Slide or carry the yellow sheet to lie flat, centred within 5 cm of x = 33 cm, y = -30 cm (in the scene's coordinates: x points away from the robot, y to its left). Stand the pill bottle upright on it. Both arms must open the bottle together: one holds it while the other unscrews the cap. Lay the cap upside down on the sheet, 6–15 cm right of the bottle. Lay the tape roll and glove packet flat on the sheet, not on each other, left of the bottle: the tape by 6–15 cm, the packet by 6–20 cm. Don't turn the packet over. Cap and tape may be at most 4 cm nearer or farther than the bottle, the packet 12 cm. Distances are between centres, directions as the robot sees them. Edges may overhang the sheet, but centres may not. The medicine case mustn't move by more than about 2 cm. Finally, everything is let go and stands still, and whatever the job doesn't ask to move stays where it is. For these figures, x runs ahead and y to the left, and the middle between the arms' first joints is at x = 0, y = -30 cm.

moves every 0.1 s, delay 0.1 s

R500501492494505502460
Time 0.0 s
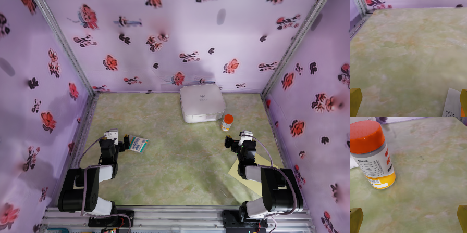C556 R586729373513543590599504484093 L418727375487539591599506512093

R500502484488510504460
R502501477484515506471
R503497477483518507491
R505499475481520507495
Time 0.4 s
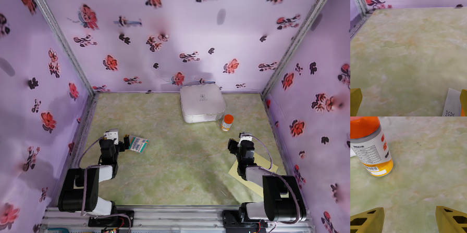C556 R585730368517554582597505476045 L418727375487539591599506512093

R507504472479521507500
R507506468478521506500
R507506466477521506500
R506504465478521506500
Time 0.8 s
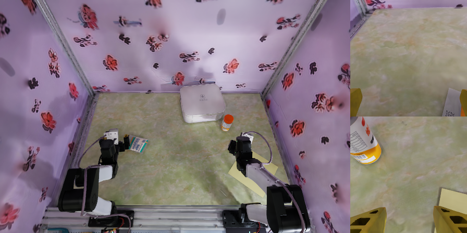C556 R585732361525571566591506460045 L418727375487539591599506512093

R506502466479521505500
R506501473484517503500
R506505478488513502500
R506510482490510501500
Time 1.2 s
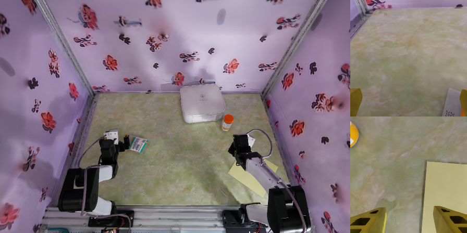C556 R585733354528582550584504446045 L418727375487539591599506512093

R505511486492509500500
R504509490493507499500
R503507492495507499500
R503505493496506499500
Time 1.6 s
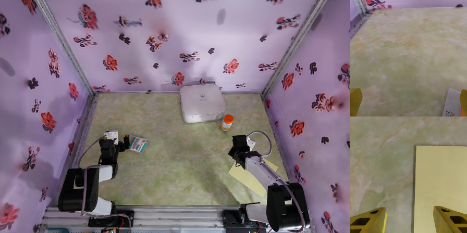C556 R585737351529586543581502442045 L418727375487539591599506512093

R503505494496506499500
R503505494496505499500
R503503495496504498500
R503501496497503498500
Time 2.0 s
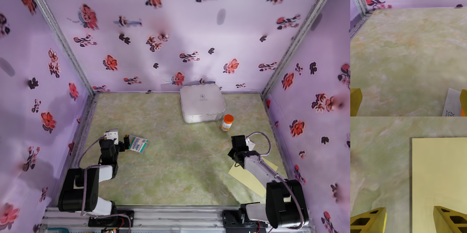C556 R585739350529587540579501439045 L418727375487539591599506512093

R503499497498503498500
R503498498499503498500
R503498498499503498500
R503498498498502498500
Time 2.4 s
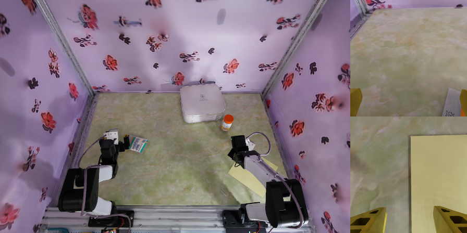C556 R585739350529587539579501439045 L418727375487539591599506512093

R503498498498502498500
R503498498498502498500
R503498498498502498500
R503498498498502498500
R503498498498502498500
R503498499499502498500
R502497500
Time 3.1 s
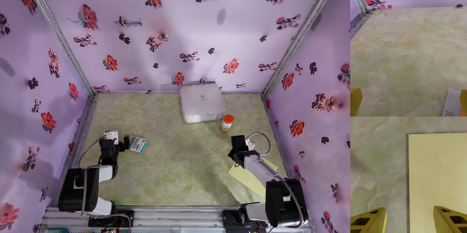C556 R586739349530588538578500438045 L418727375487539591599506512093

R501498500
hold
R501498501
R501498501
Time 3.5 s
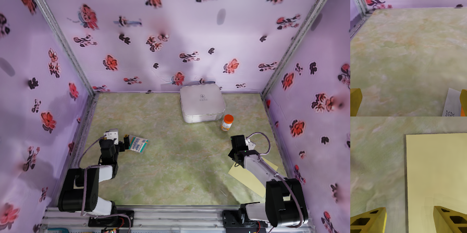C556 R586739349531587537578499437045 L418727375487539591599506512093

R501498501
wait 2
R498505499
R496512498
R496516497
R498519497
R501519497
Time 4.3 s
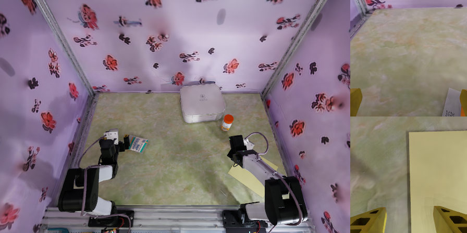C556 R585741349531588537578498438045 L418727375487539591599506512093

R501518498
R500513499
R500509498
R500507498502500500495
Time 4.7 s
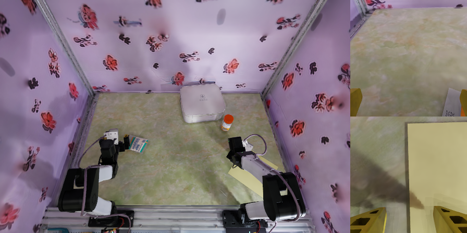C556 R585744349531588537578498437045 L418727375487539591599506512093

R501507497501500500495
R501507496500500500492
R501507496500500500492
R501507496500500500492
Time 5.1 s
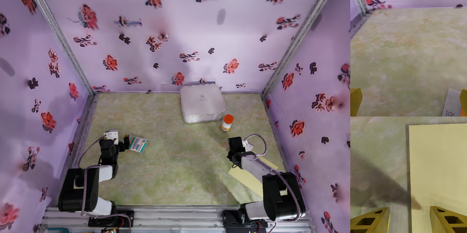C556 R585744349531587537578499437034 L418727375487539591599506512093

R501507496500500500492
R501507496500500500492
R501507496500500500492
R501506496500500499492
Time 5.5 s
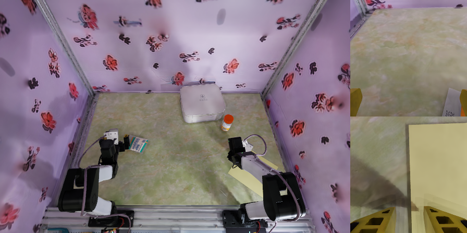C556 R585745349532587538578499437023 L418727375487539591599506512093

R500504497500499500492
R499504498500499501492
R497504498500499502493
R496504499500499502494
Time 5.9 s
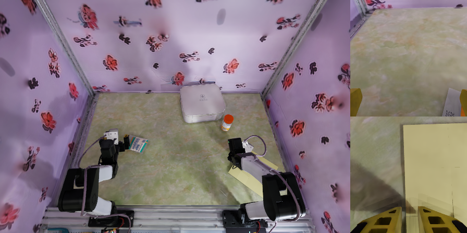C556 R586745348534586537577497437011 L418727375487539591599506512093

R495504499500498503495
R495504498499498503495
R495504498499498503495
R495504498499498503495
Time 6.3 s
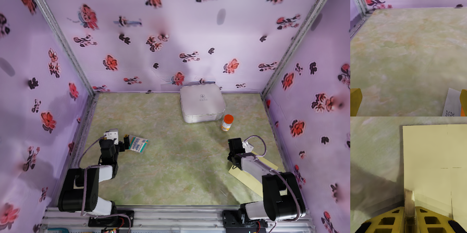C556 R586745349534586538577497436008 L418727375487539591599506512093

R495504498499498503506
R488483499499497503500
R482463499499496503500
R467464500499494503500
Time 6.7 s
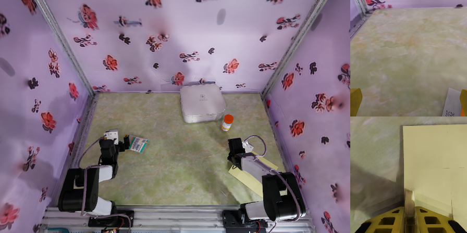C556 R584743348533587537578496438008 L418727375487539591599506512093

R458470504501493502500
R455485500499493501500
R470493496497496500500
R473495499498498499500
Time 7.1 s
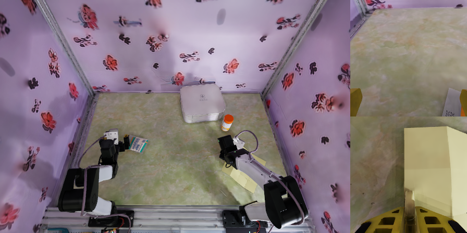C556 R569737350526587542585500448008 L418727375487539591599506512093

R470494502499498499500
R461493505500496499500
R470492505501497499500
R472491505501497498500
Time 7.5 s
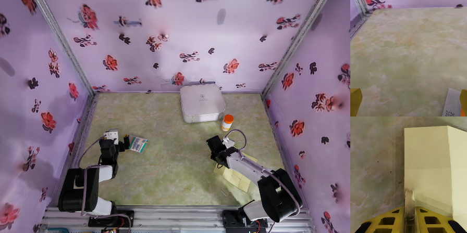C556 R557738351522588543588500453008 L418727375487539591599506512093

R470492504501497498500
R461492505501495498500
R470493504501497498500
R471492504501497498500
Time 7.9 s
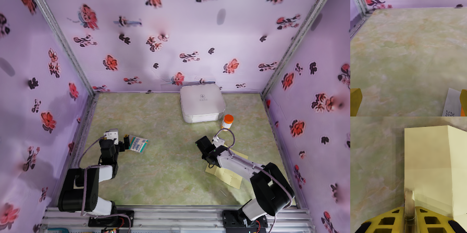C556 R545738352519587545592501460008 L418727375487539591599506512093

R470493504500497498500
R462493505500495498500
R470493504500496498500
R471493503500496497500
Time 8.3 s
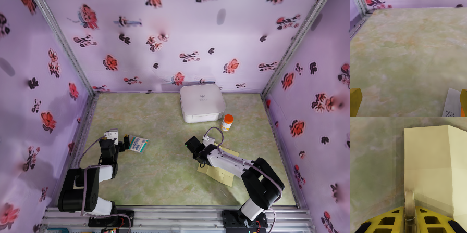C556 R534738353516587546594501466009 L418727375487539591599506512093

R470494503500496497500
R462494504500494497500
R471494503501496497500
R471494503501496497500
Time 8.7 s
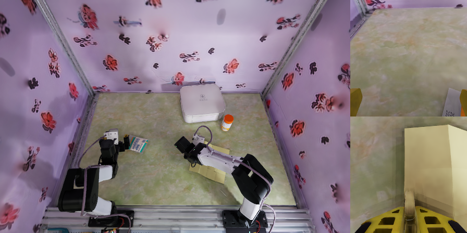C556 R521738354512587547596501473009 L418727375487539591599506512093

R470494503500496497500
R462495504500494497500
R471495503500495497500
R471496502500495496500
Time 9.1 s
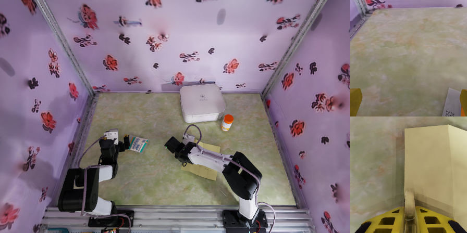C556 R509738355509587548598502479009 L418727375487539591599506512093

R470496502500495496500
R462496503500493496500
R471496501500494496500
R472496501500494496500
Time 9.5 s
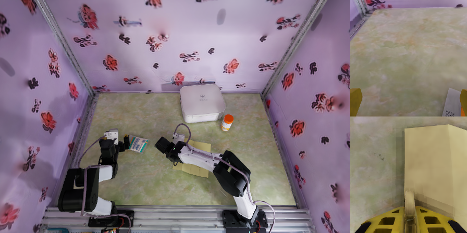C556 R497738357505587549599503485009 L418727375487539591599506512093

R471497502499493495500
R467497503499492495500
R471498501499492495500
R481503498499493494500
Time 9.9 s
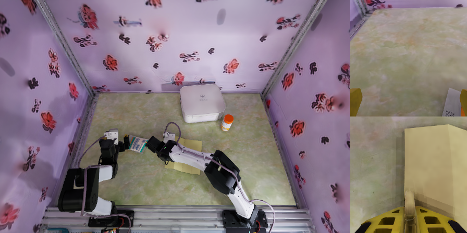C556 R486738358502586550599504490009 L418727375487539591599506512093

R488507498499494494500
R490509498499495494500
R492509499499495495500
R492505500499496496500
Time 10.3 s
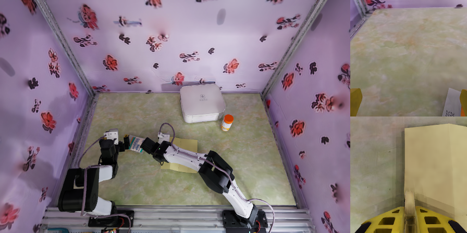C556 R482742358502587550600501493009 L418727375487539591599506512093

R493503500500496496500
R491502501500496497500
R492503500500496497500
R492504500500496497500
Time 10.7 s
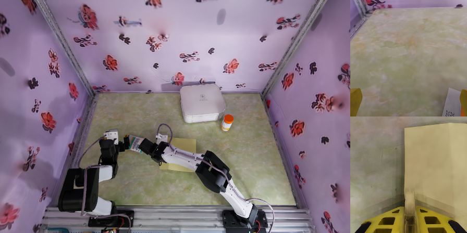C556 R480743358502587550600501495009 L418727375487539591599506512093

R494502500500496497500
R495500500500497497500
R497500500499497497500
R497500499499497497500
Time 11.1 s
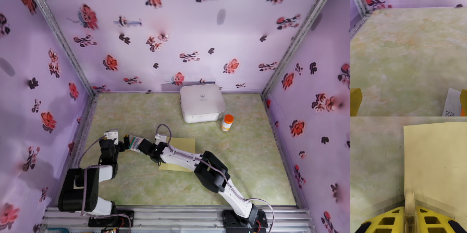C556 R479744359502587550600501495009 L418727375487539591599506512093

R499500499499497497500
R499500499499497497500
R499500499499497497500
R499500499499497496500
R499500499499497497500
R499500499499497497500
R499500498499497497500
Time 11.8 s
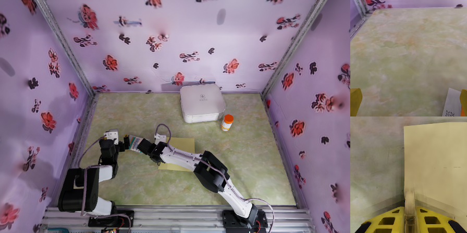C556 R478744359501587550600501495009 L418727375487539591599506512093

R500500498499497496500
R500500498499497496500
R500500498499497497500
R499500498499498497500
R500500498499497497500
R500500498499498497500
R500500498499498497500
R500500498499498497500
R500500498499497496500
R500500498499498497500
R500500499499498497500
R500500499499498497500
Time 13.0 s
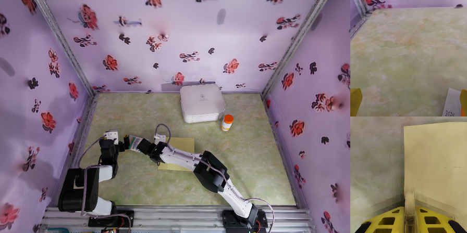C556 R478744359501587550600501496009 L418727375487539591599506512093

R500500499499498497500
R501500498499498497522
R501500498499498497522
R501500498499498497513
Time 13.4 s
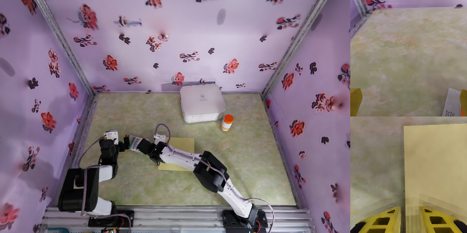C556 R478744359501587550600501496029 L418727375487539591599506512093

R501500498499498497500
R501500498499498497500
R501500499500498497500
R503478499500498498540
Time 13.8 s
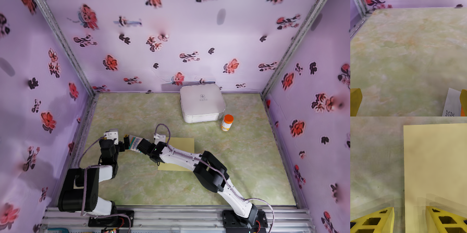C556 R478744359502587549600500497029 L418727375487539591599506512093

R505456501501499499540
R518453505505499500537
R532456509509499501517
R543462511511499501509
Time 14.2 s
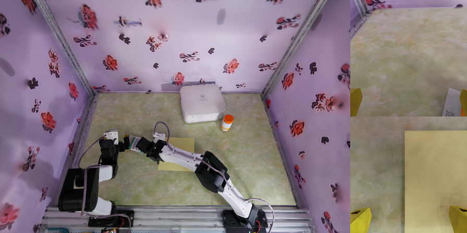C556 R481738357504587549600496499085 L418727375487539591599506512093

R545468517514499503500
R542473525517500505500
R543477526518500505500
R540477526519500506500
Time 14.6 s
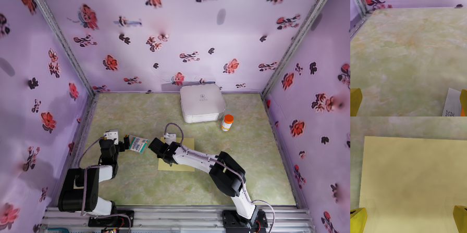C556 R498736358505583555600493501085 L418727375487539591599506512093

R538475527519499507500
R538473527520499508500
R538472528521499508500
R538473527521499507500
